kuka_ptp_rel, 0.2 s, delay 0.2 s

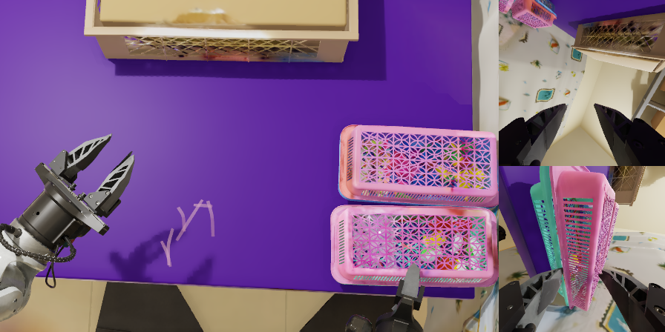R joints -116 -35 40 -108 -23 53 -40, 255 -290 80, 87 -20 -45, 47 6 88, 61. L joints 114 -16 -56 -111 115 45 8, 357 189 279, 83 -55 6, 54 79 -29, 45. Camera 133 -36 1343, 21 3 -98, 15 -99 0

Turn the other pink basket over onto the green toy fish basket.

R: PTP_REL {A1 -5.76, A2 -0.50, A3 3.58, A4 -2.32, A5 -3.21, A6 0.59, A7 0.16}
R: GRIP(61.6)
L: GRIP(45.8)
